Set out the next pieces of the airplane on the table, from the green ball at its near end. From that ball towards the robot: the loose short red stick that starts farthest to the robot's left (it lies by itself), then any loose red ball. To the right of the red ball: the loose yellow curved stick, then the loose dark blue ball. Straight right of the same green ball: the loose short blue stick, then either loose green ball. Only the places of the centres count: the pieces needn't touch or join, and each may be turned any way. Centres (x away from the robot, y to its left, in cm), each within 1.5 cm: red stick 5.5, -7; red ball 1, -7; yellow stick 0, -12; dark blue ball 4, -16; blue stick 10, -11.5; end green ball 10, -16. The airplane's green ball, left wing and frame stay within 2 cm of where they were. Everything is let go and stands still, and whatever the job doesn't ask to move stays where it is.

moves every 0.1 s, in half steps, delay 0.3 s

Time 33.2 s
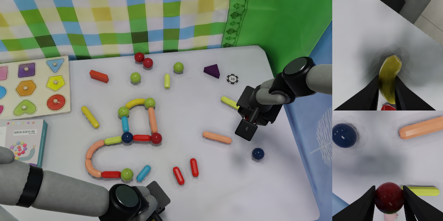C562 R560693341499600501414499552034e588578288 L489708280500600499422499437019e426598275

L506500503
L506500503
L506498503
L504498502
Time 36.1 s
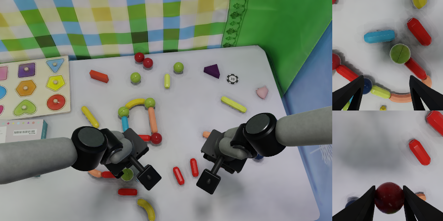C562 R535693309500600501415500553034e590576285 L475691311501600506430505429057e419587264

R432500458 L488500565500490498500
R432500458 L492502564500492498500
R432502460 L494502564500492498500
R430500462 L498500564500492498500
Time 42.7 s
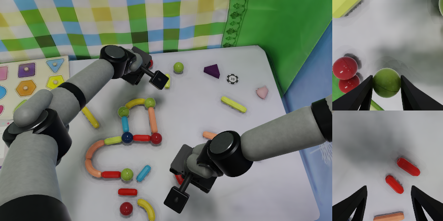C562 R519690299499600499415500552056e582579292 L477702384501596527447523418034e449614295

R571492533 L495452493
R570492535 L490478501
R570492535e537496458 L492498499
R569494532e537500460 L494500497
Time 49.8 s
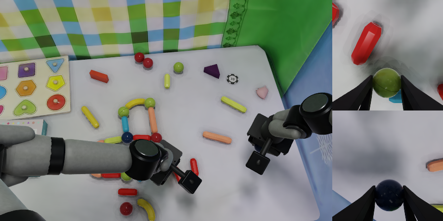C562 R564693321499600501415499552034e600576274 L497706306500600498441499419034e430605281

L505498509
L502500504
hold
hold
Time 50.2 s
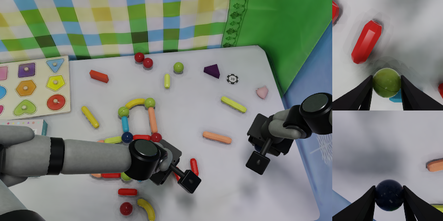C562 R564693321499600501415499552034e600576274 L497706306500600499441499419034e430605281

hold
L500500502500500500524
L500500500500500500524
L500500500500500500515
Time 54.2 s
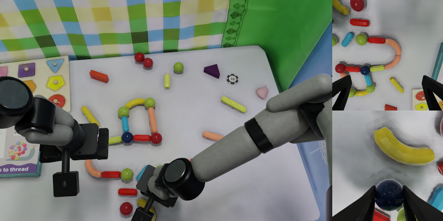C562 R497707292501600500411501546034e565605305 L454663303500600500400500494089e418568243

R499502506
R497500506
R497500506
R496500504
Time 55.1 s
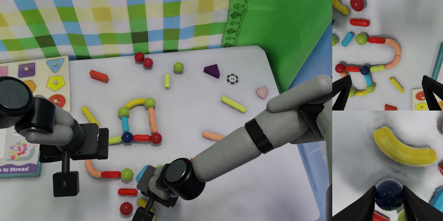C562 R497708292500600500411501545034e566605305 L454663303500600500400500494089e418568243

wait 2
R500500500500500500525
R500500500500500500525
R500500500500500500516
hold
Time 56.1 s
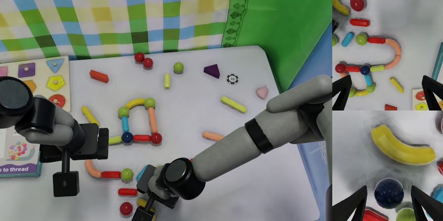C562 R497708292500600500411500545056e566605304 L454663303500600500400500494089e418568243

R502462504
R504456502
R504430502500500498533
R504408502500500498533
R503396506500500498520
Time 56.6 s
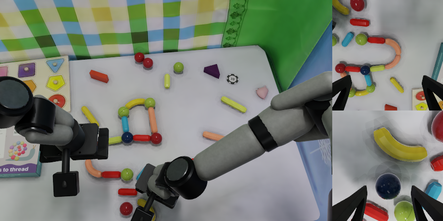C562 R496704292499600500410499544056e567602304 L454663303500600500400500494089e418568243

R507394507
R508436503
R506480503e499470492
R508502499e494488497
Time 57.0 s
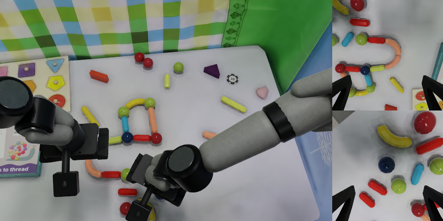C562 R496684292499600500410499545088e571590302 L454663303500600500400500494089e418568243

hold
hold
hold
hold
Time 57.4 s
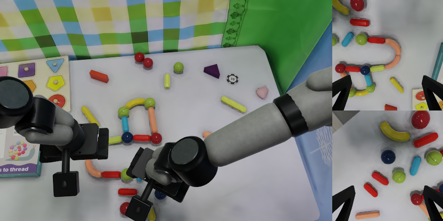C562 R497679293500600500411500545088e572584300 L454663303500600500400500494089e418568243

hold
hold
hold
hold
hold
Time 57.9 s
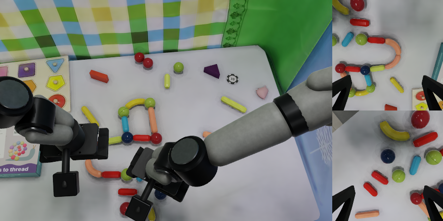C562 R497679293500600500411500545088e572584300 L454663303500600500400500494089e418568243

hold
hold
hold
hold
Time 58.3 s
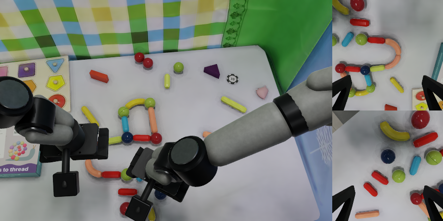C562 R497679293500600500411500545088e572584300 L454663303500600500400500494089e418568243

done
